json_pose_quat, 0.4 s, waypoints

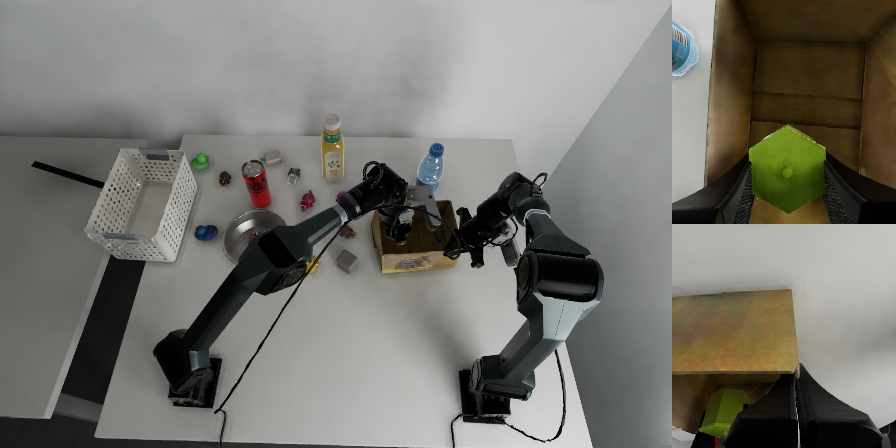R 287 -244 92, -7 42 -90, -99 -12 3, 3. L 357 -128 84, 16 -27 -95, -97 -23 -10, 48. Camera -167 -8 939, 52 3 -85, 5 -100 -1
{"right": {"position": [0.287, -0.244, 0.092], "rotation": [0.137, -0.727, 0.650, 0.173], "gripper": 0.003}, "left": {"position": [0.357, -0.128, 0.084], "rotation": [0.054, 0.770, -0.618, 0.150], "gripper": 0.048}}

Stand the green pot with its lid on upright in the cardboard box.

{"right": {"position": [0.285, -0.243, 0.092], "rotation": [0.135, -0.727, 0.649, 0.179], "gripper": 0.000}, "left": {"position": [0.358, -0.125, 0.063], "rotation": [0.043, 0.772, -0.620, 0.133], "gripper": 0.003}}
